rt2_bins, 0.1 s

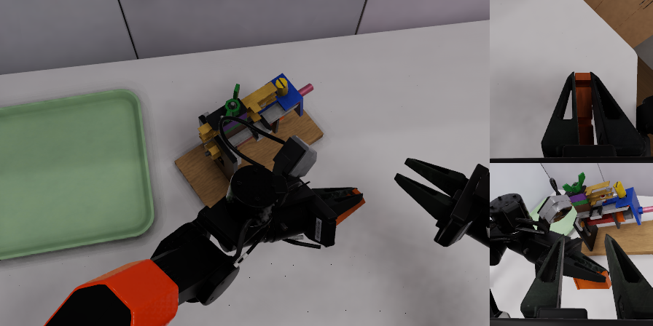R 277 -181 253, 68 73 -7, 63 -63 -46, 34. L 291 -133 142, 22 -94 -25, -77 -33 55, 12. Camera 71 47 912, 36 -5 -93, -14 -99 0

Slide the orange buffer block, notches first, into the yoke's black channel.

0 128 135 128 137 137 134 162 130 135 136 119 138 132 255
